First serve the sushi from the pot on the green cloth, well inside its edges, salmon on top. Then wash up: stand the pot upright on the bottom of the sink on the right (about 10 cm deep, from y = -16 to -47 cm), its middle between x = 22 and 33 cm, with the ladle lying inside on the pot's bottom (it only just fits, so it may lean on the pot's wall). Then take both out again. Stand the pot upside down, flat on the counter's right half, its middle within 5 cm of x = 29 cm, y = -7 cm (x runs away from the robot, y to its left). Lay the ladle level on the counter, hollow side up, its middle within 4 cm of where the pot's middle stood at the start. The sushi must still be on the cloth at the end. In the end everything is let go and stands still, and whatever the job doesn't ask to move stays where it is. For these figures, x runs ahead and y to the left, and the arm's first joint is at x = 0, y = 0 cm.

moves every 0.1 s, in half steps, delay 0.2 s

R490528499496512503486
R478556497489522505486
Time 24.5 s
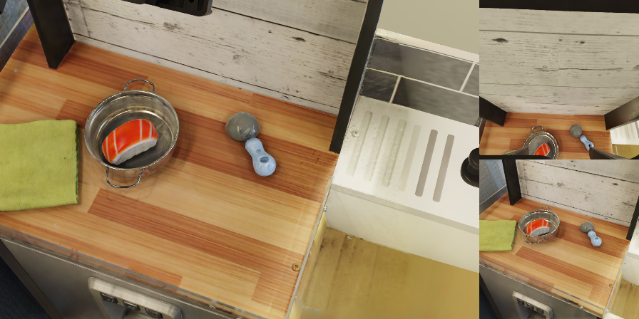C560 R484590340522568570595500470074

R476570495487526506495
R471596490481532510493
R477608487478540511484
R481602489479538509500
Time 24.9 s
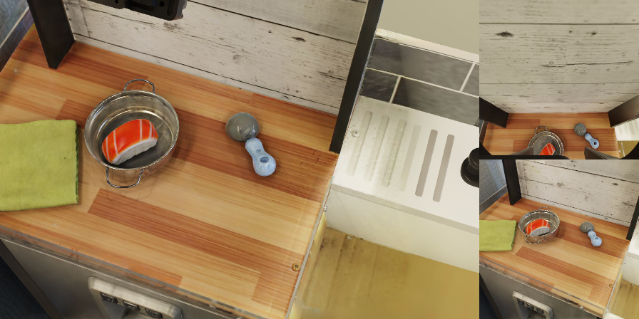C560 R481593340525569568593501464056

R479612489476540511496
R477618487476544511491
R479608487478540511500
R478612485478540511500
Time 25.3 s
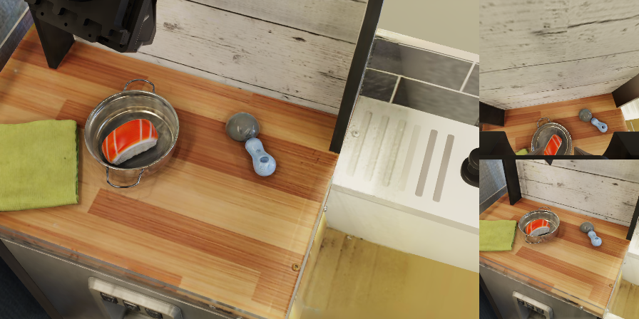C560 R477604340532574559587502450036

R478606483480540512500
R476604483481538510500
R482584482483528508500
R486574482485524506500
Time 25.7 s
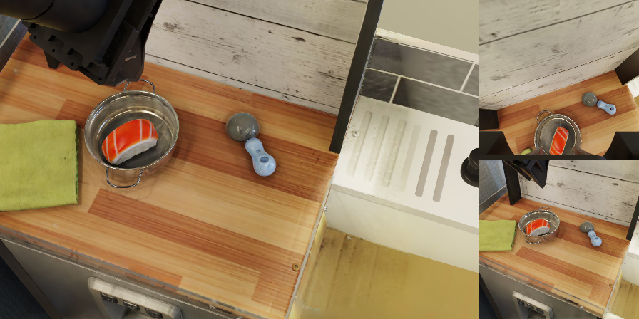C560 R472617340536581546576503435038

R490568481485522506500
R488570480485520504500
R487572478483518504500
R487566478483514504500
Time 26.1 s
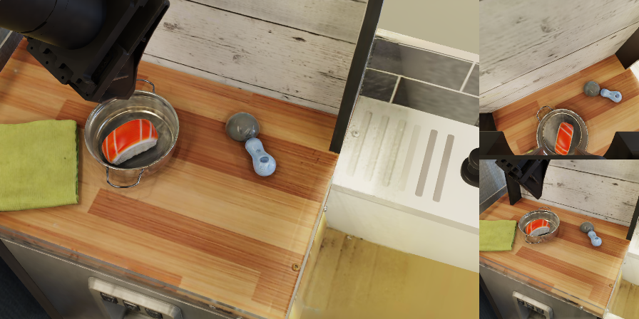C560 R471621340538583542570505428038

R489560478483512504500
R491558477484512502500
R491558477484512502500
R491558477484510502500
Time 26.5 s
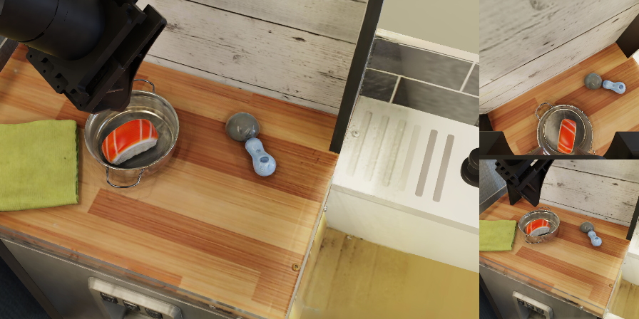C560 R469626340538585537565505424038

R493554475486508500500
R495546475486506500500
R497542475486504500500
R497540477486504498500
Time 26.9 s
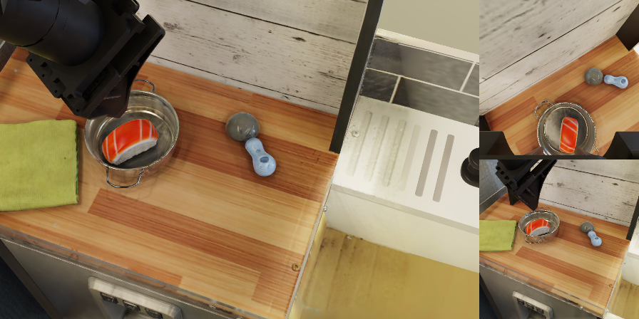C560 R469628340538585535562505422038

R497540477486502498500
R497540475486502498500
R499536478488502498500
R500522484492502499500
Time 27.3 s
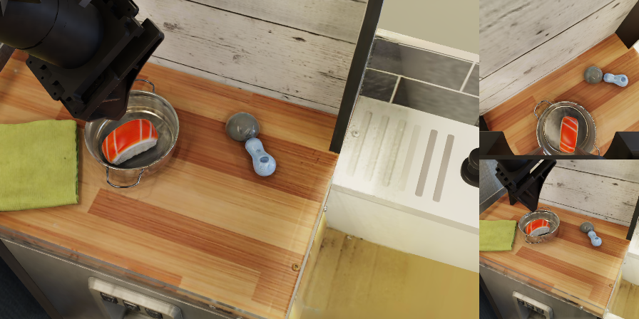C560 R468629340538586534561504421038

R501508494
hold
hold
hold
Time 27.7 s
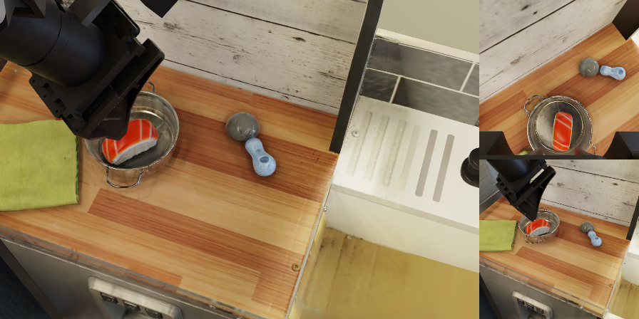C560 R468633337539587530561500420038

hold
R504516501500504500500
R510530501500508500500
R512540504500512500500
R514538504500514500500
R513526508504512501500
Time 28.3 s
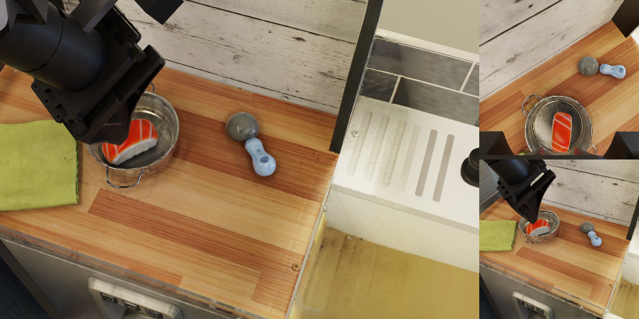C560 R468636337540587528559499420038

R515516512506508501500
R514514514506506501500
R516516514504504501500
R517518512
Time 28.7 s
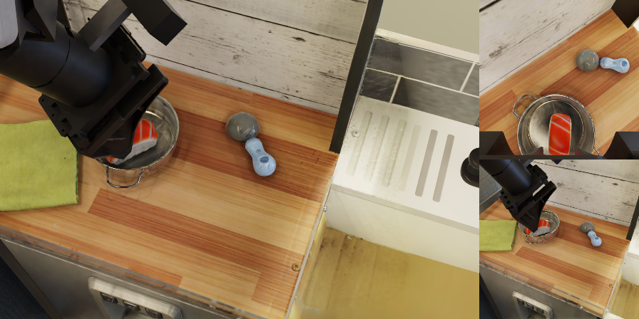C560 R469640337541587526557499418038

R517518508
R515514508
R513508506
R513504506
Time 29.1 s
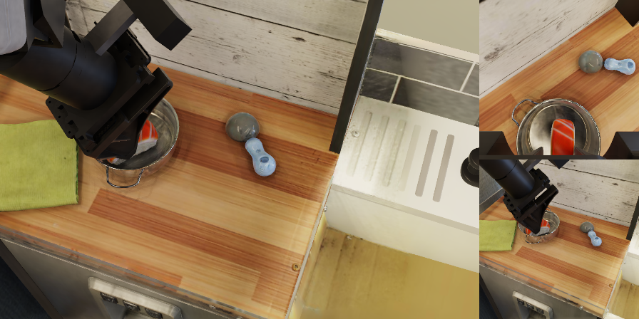C560 R469643338541587527556499417038

R512500504
R512502502
R512502502
R512502502
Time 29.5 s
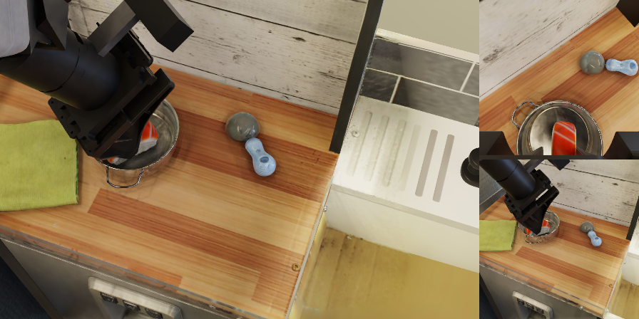C560 R470643338541587527556500417038

R508502501
hold
hold
hold
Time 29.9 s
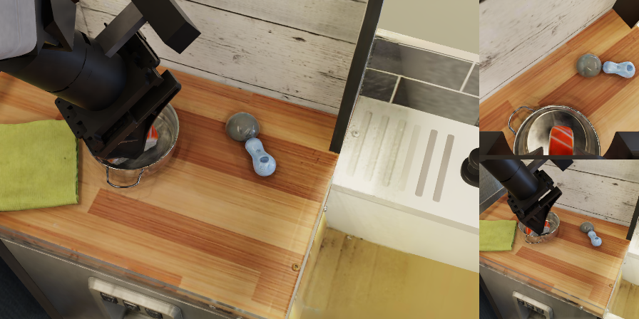C560 R471644338541587527554500416038

hold
R500500500500500500495
R498500500500500502495
R498498500500500502490
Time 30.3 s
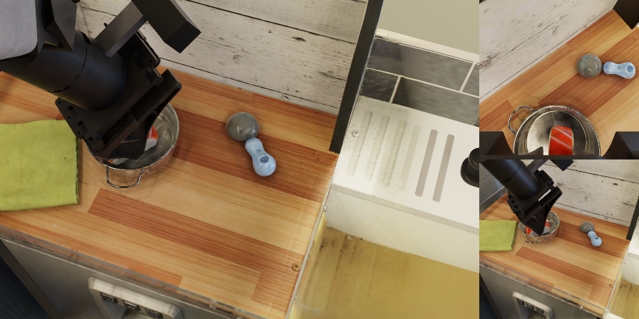C560 R471644338541587527555500416037

R498500500500500502490
R500500500500500500495
R500498500500500500490
R500498500500500500490
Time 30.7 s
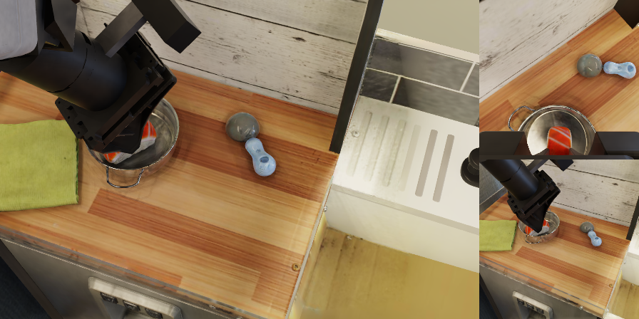C560 R471644338541587527555500416021

R500500500500500500490
R500500500500500500491
R500498500500500500495
R500498500500500500495
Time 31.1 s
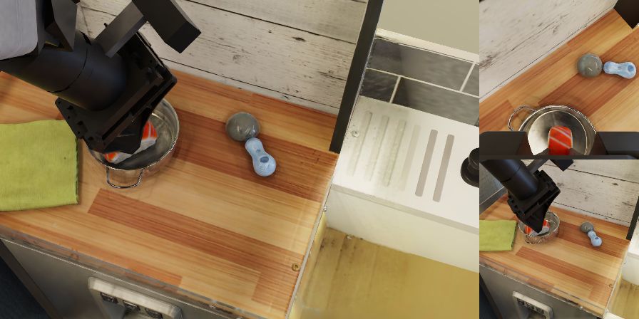C560 R471644338541587527555500416019

R500492500500500500495
R500484500500500500505
R500450502514500500500
R500412502526500499500
R471414494522490499500
R442436482510480499500
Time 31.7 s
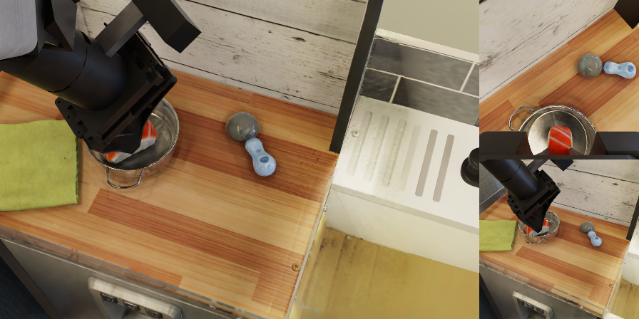C560 R471642339541587529555501417019

R433476469494476499500
R417500455482470498500
R418500451482470498500
R427496454484472498500
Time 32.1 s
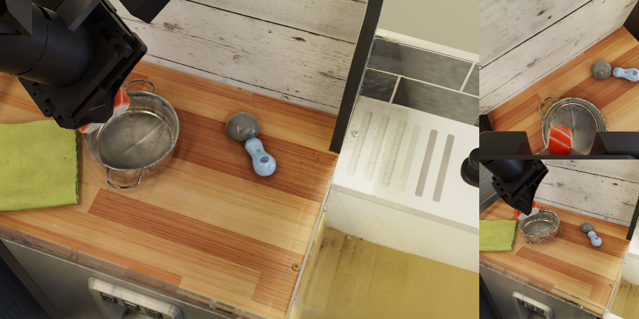C560 R464633340538583540562510422019

R427496456484472496500
R431496459486474496500
R438494464488476496500
R459508472492484497500
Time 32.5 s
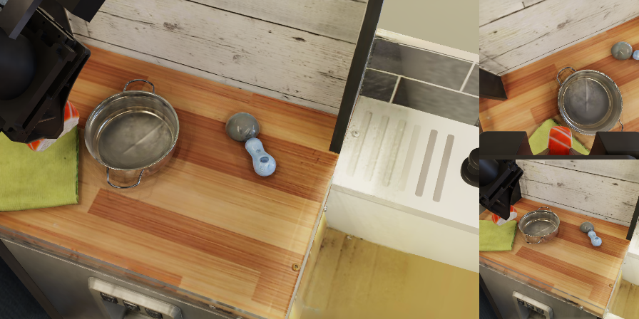C560 R452634336532586540573504432019

R480518481494492497500
R490526485
R490534487
R489532492
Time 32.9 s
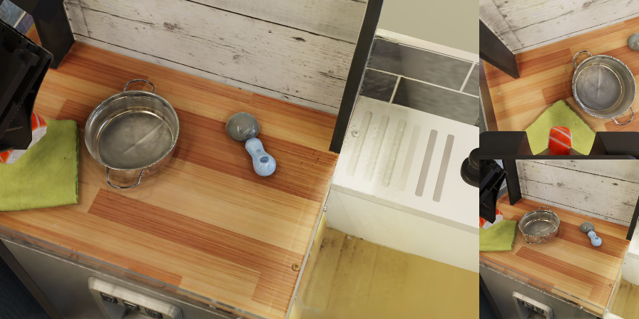C560 R446635333530587540579501438019

R488524498
R488518502
R487516504
R488520502
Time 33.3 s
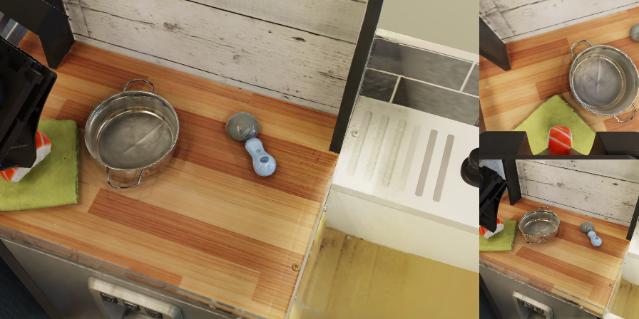C560 R446640331530588537579499439019

R490518503
R490512501
R490506503
R490502501
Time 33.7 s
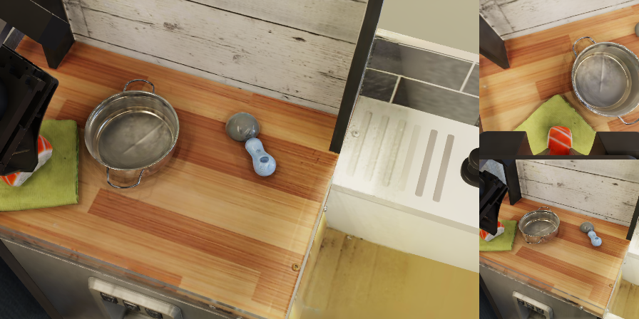C560 R446642332530588538579499439019

R492504499
R492504499
R494502499
R496502497
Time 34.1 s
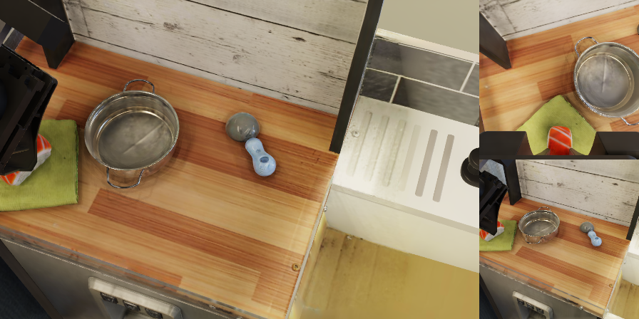C560 R445642332530587539580500440019

hold
hold
hold
hold
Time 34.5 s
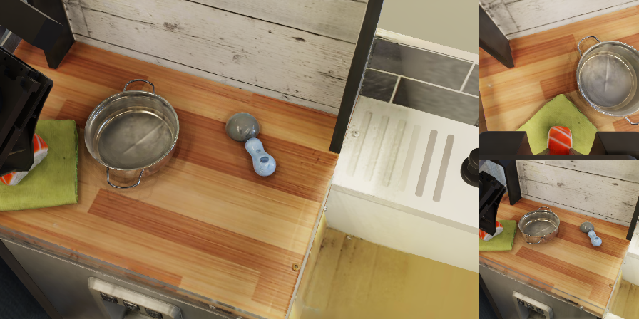C560 R444642332530587540580500440019

R500500498498500500526
R500500498498500500526
R500500498498498500517
hold
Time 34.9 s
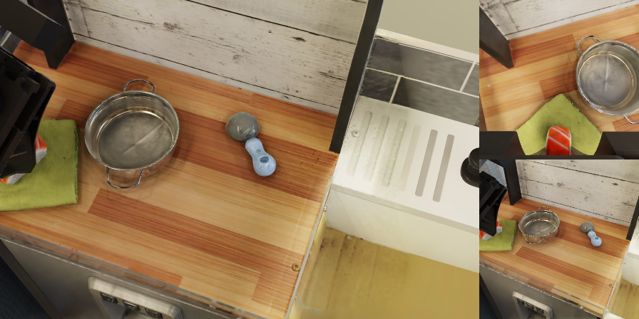C560 R444642332530587540580500439037

hold
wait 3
R500462500513500506500
R500422502529500510500
R514424502527492510500
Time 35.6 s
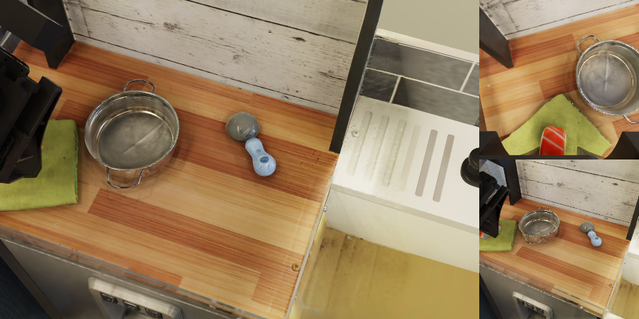C560 R444642332530587539579500439044

R527438508519484507500
R542472505506476501500
R552496501497474496500
R548492504499470496500
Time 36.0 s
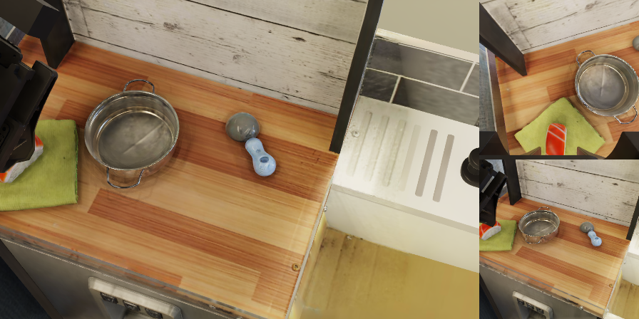C560 R446634332525583549582509443044

R543482514504468497500
R542476520508466499500
R544476520508466497500
R544476518508466497495
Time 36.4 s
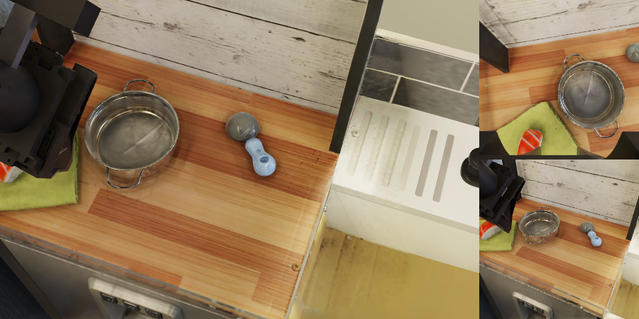C560 R454636330521586545588503452044

R544478518508466497495
R544478516508466497500
R544478516509466495500
R544478518509466495500
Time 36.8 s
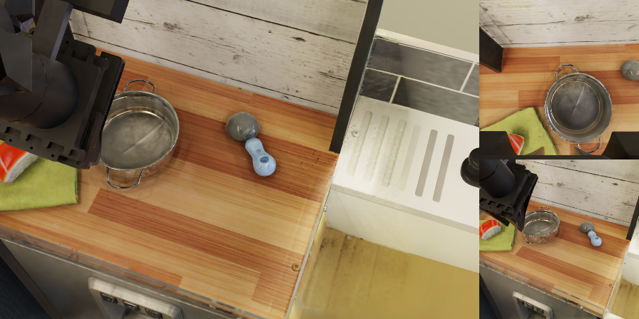C560 R462636330516587546593501464037

R546478520509466493500
R550476521509466493500
R551476525509466493500
R565476527509458491500
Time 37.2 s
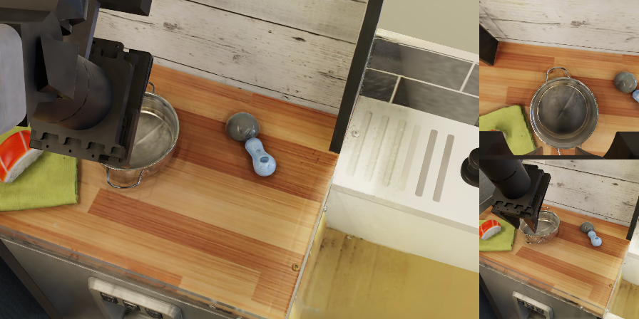C560 R469636329510589545598499479039

R581476529508450489500
R565476531509460489500
R567476527508456489500
R570478523508450487500
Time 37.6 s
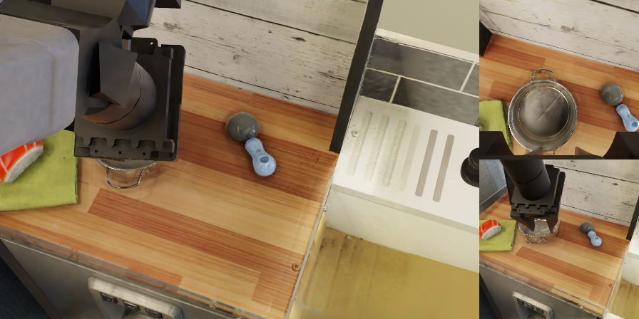C560 R478636329505589546600497493039

R558478522507458491500
R565480514506460489500
R555482509501460490500
R555484509501460490500
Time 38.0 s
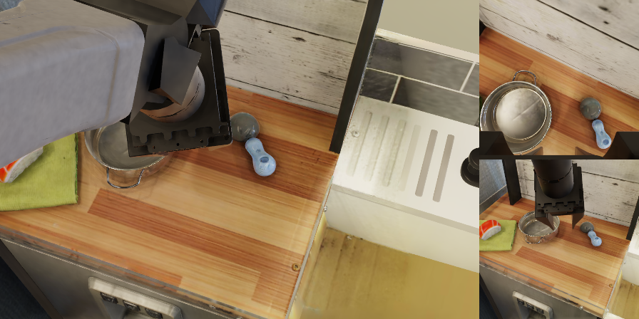C560 R488635331501588548599493512039

R546484506501472492500
R538484505503474492500
R531484506501476494500
R536484505501480494500
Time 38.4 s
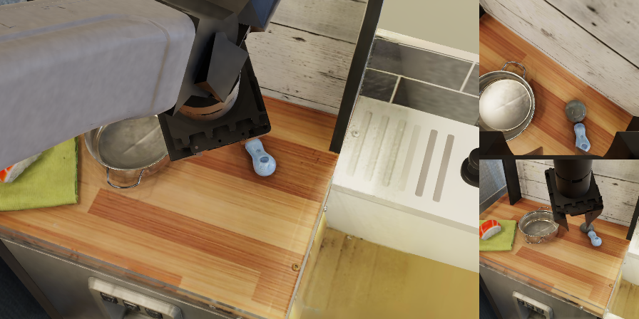C560 R495635332496588548595489529039

R536484505503484494500
R530484504503486496500
R528484504503486496500
R529484506503486496500
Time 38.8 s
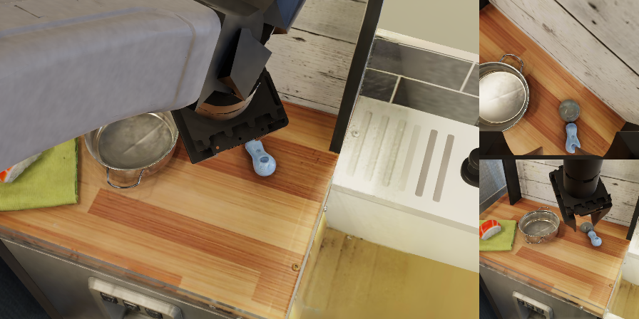C560 R498635332494588547592487536039

R529484506503488496500
R526484505502492498500
R520486505502494498500
R514486502
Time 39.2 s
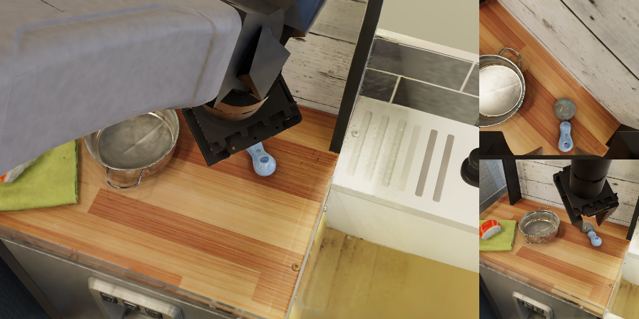C560 R501635332492588547590486542039

R512484502
R512484502
R512484502
R512486504
